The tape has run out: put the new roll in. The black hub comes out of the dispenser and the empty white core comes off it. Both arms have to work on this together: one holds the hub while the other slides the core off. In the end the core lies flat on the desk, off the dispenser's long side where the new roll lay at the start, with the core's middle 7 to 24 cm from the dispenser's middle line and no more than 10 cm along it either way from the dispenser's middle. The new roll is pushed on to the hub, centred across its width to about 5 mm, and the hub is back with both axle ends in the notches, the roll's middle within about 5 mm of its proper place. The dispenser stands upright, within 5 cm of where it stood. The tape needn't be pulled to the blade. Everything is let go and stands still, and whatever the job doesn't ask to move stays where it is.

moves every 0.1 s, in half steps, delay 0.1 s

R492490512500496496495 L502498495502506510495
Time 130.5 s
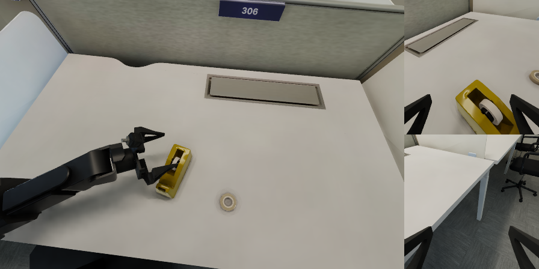C563 R528610188586537536539499408099e422608132 L477610295585535539541502409099e363608256

R484478526497494492495 L508496486504516520495
R478474534494486484490 L510484492507522523490
R476464539494480475490 L515470496511524525490
R474470534490478474490 L516464494511524525490
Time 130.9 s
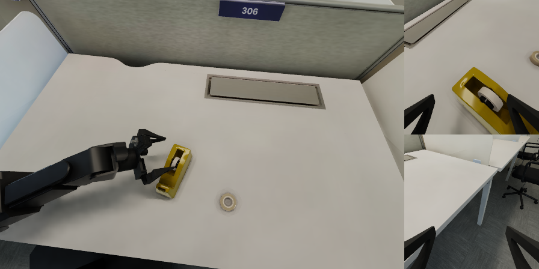C563 R527606193587530540544493410089e422608131 L476614294580551532532509406088e364607262

R472476527490478474490 L517468488509526524490
R471480526489478475490 L516472490509526524490
R472480529489476475490 L513474491509526524490
R472478529490476474490 L515478491509526524490
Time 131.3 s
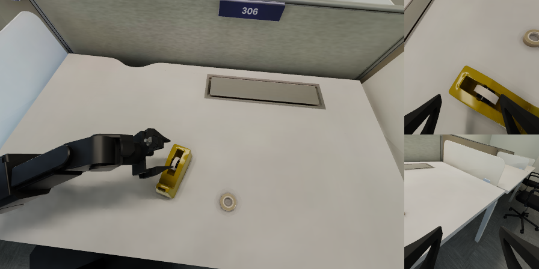C563 R523600200584516552554479419072e424607126 L478613292571567521513517402072e369604274

R472478527489478475490 L512484492510524526490
R473478532489478475490 L511492494509524528490
R472474533490478474490 L511498494507524529491
R476472533490478474490 L508510501507524534494
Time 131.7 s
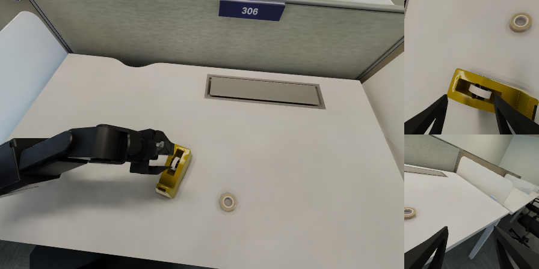C563 R519596206577505563560462430056e428605121 L479610289559579513493522403056e377600284

R476468533491478472490 L507514503507522534500e545458566
R483462532491478472490 L506514507508520532500e542454567
R487464529494480475490 L502516510509518528500
R490470522496486480493 L503514508505514522500
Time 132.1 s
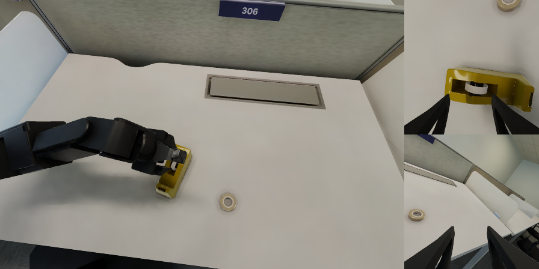C563 R514592212567497574562447442040e432603118 L480610288542590509473522406052e385593295

R489478519497492488500 L503520503502508514500e515466540
R490480517497494492500 L503520508501504507500e506464545
R490478517499494493500 L496520514505504509500
R491474516500494491500 L499520508501502507500
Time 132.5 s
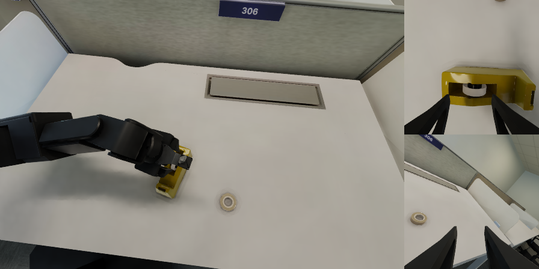C563 R513590216563495578562442447035e435602117 L480613288536593508466521408052e388588301

R492476514500496491500 L501518503e506476527
R492476514500496491500 L501518503500502504500e508470532
R492476512501496494500 L496514514506504507500
R496478509502496495500 L500510511
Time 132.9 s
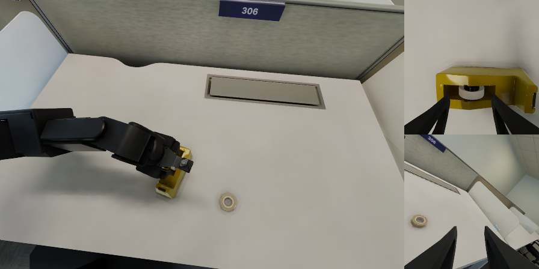C563 R512589218561494579561440449035e436602118 L480615287534594507464520409052e389585304

R496482505 L501508507
R498488504 L501506507e504488511
R498488504 L501506507
R498488504 L498502510
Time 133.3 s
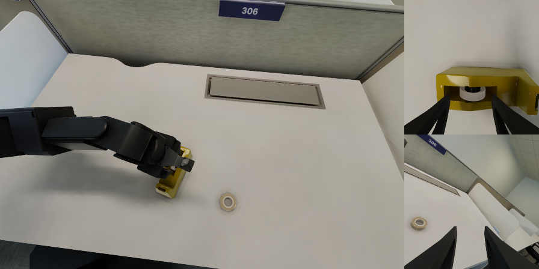C563 R511588218560493579561439449035e437602118 L481616287534594507464520409052e389584305

R499488502 L499502506
R499490502
R497494501
R498496499
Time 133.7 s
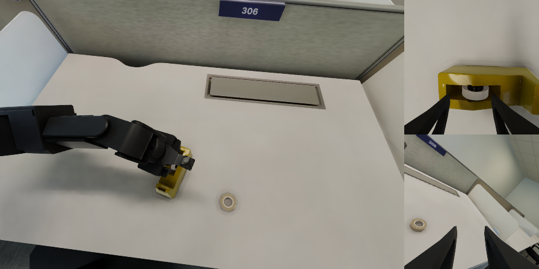C563 R511587218560492580560439449035e437602118 L480616289533594508464520409052e389583306

hold
hold
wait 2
L499510497
L497522497
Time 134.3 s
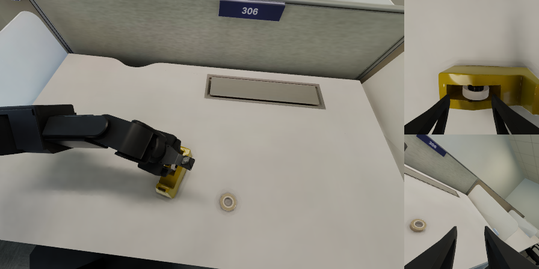C563 R511586218560492580560439449035e437602118 L481616288533594508464520409052e389583306

L493532497
L491538496e495490511
L490538493e498486514
L488530501502502505500
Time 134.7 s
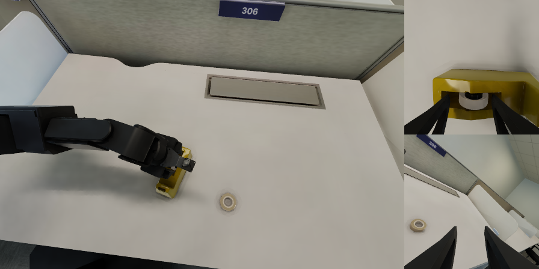C563 R511586218560492580560439449035e437602118 L481621288534594507464520409052e389583307

L500510504
L498506504
L497504503
L497504503
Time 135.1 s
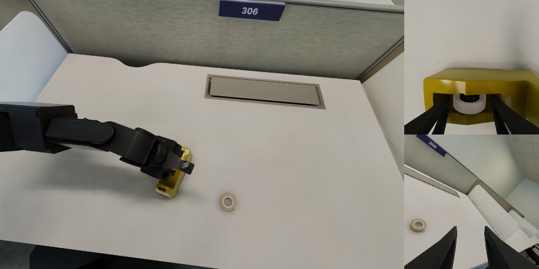C563 R511586218560492580560439449035e437602118 L480623288534594507464520409052e389582308

L497504503502498501495
L497504503502498501495
L497504501502500501490
L497504501502500501490
L497504501502500501490
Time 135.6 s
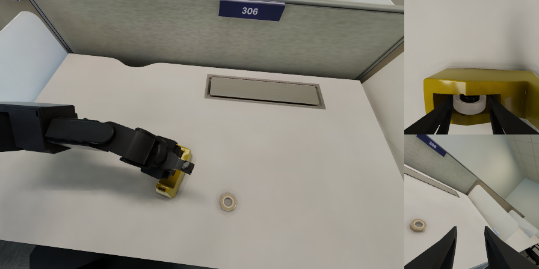C563 R511586218560492580560439449035e437602118 L480623288534594507464520409042e389582308

L497502501499500502490
L497502501499500502495
L499502502500498500495
L502496501500498500495
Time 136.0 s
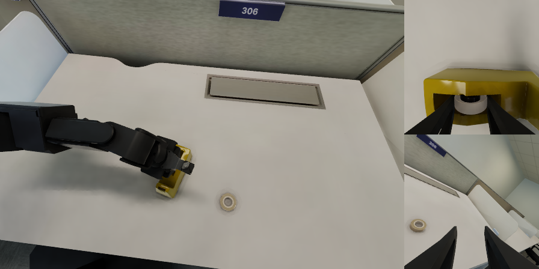C563 R511586218560492580560439449035e437602118 L480623288534594508464520409038e389581308

L503490499499500502505
L503484497e510482516
L506482496e509478519
L503480499
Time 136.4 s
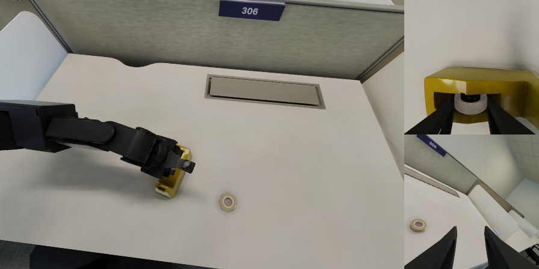C563 R511586218560492580560439449035e437602118 L480622288532595508465520408038e389581309

L502478495
L501474494
L500472496e501474522
L501472494501502494500e501474522
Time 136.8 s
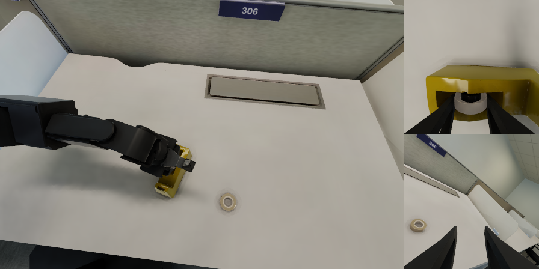C563 R511586218560492580560439449035e437602118 L479622289530595508465519408038e390578311

L505474494503506493500
L507480485501506494500
L508478488501504494500
L508478488501504494500
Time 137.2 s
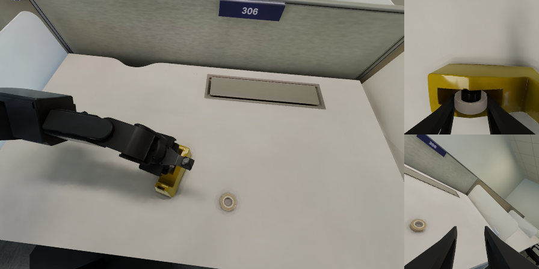C563 R511586218560492580560439449035e437602118 L479621290530595509466519408038e390576313

L508478488499506493500
L507482490498504495500
L506486492
L504492491
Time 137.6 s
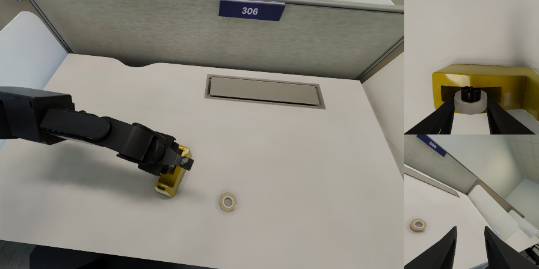C563 R511586218560492580560439449035e437602118 L479619289532594509465521409038e390575313

L503498493
L502500495
L502500496
L502500496
L502500496
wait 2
R493500516499498497500 L501492498
R484498530496496494500 L500486500
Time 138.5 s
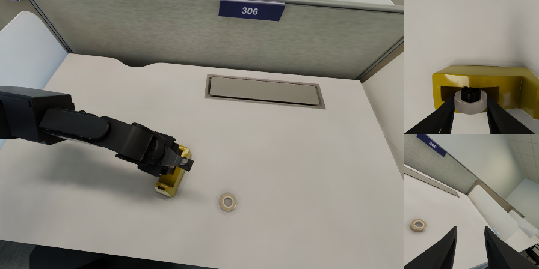C563 R511586218560492580560439449035e437602118 L479619289532594509465520409038e390575313

R477498542497488488500 L503476499
R476492548496482479500 L503470499e509472519
R483494547493480477500 L502460501e510462526
R487502543492480479500 L498456510507504499500
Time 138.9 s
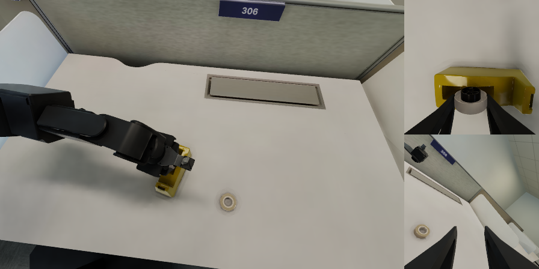C563 R505585226550488586556429457035e440602120 L480614287533594506465518408038e391573315

R490506537490480478500 L495458506502512501500
R490510537488482477500 L495456496497522503500
R487508538489482475500 L499454502499530502500e511434538
R486506540491480476500 L503458503499534502500e515424540
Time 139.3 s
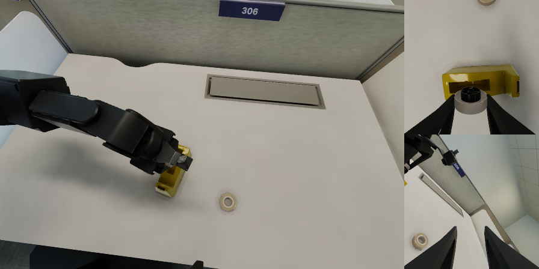C563 R501584233535486593548418469035e447600121 L480605285532595500454516413038e393566319

R489506539490480478500 L499466506502536505500
R492506538491482476500 L501476498498534505500
R490506537491482476500 L504484500499532508500
R487508538488482477500 L508486506498528510500e533442515
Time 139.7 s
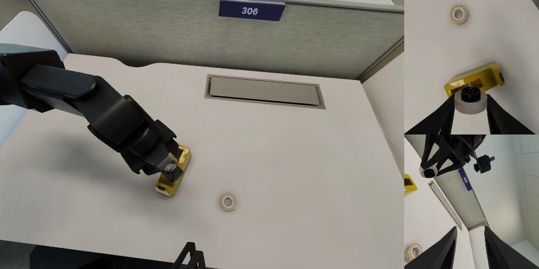C563 R496584241518486597536409480035e455598124 L480596280530595488429514431038e398555324

R489506539489480475500 L514484502498528510500e543436513
R489504539491480476500 L512484508504530511500
R492506538489482475500 L511492505502528510500
R487506538491482476500 L514494493500528511500
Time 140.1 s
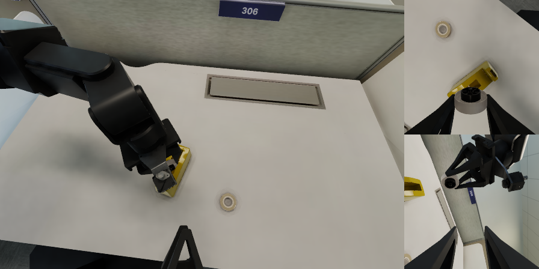C563 R492585248502491600520403491035e464595128 L481590277521596479413509452039e405545326

R489502539493482477500 L520492480498530510500e559448491
R491504535491484481500 L523492484499526508500e559438491
R496504529493488486500 L516494503503516508500
R496500524497494492500 L518502499502508505500
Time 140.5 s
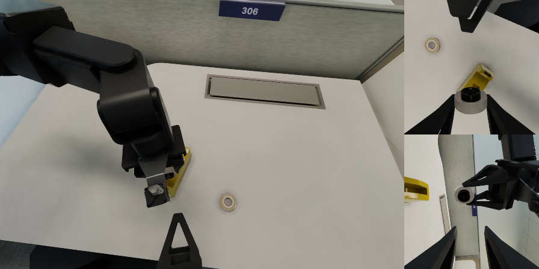C563 R489585253489497599505400498035e471592132 L482586272511596474404504474039e414536325

R496504524497498497500 L511506494500506504500
R494502524499496497500 L512502492500504504500e527468493
R498498523 L514498498501502503500e525460494
R499498522499498497500 L514496502505502504500
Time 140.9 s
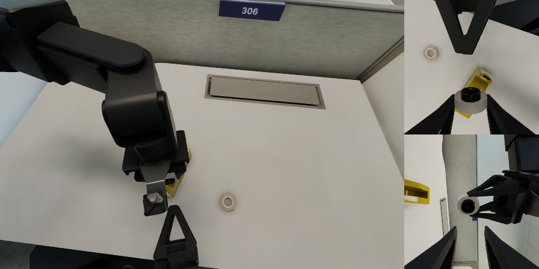C563 R487585257486499599502400499035e473591134 L482586269507596473402502481039e417533323

R497500521498498495500 L515500496500502504500
R498500519 L514506498
R502500514 L514506504
R505500509 L511506509e508486497
